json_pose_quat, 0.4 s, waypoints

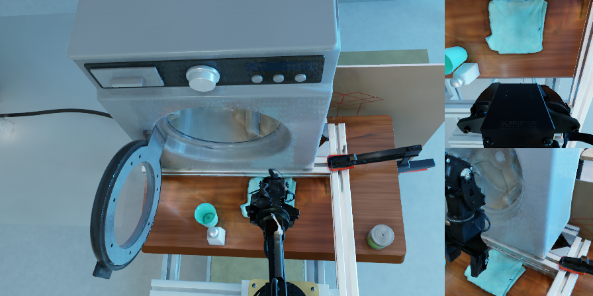R 167 23 129, -10 4 -99, -3 -100 -4, 50. Camera -5 -1 938, 37 15 -92, 6 -99 -14
{"arm": {"position": [0.167, 0.023, 0.129], "rotation": [0.019, -0.998, 0.013, 0.052], "gripper": 0.050}}

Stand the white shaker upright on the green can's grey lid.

{"arm": {"position": [0.158, 0.069, 0.125], "rotation": [0.009, -0.999, 0.011, 0.032]}}
